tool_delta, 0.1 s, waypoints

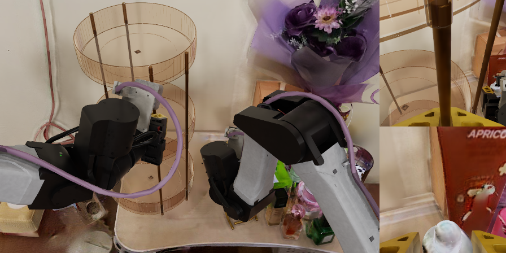R 132 693 643, 35 22 91, 94 -3 -35, 36. L -62 475 511, 35 27 90, 93 1 -36, 5. Camera 806, 0 69 72, 100 0 0

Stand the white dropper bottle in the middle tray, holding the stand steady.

R534494489511497497494 L500501503499500500495
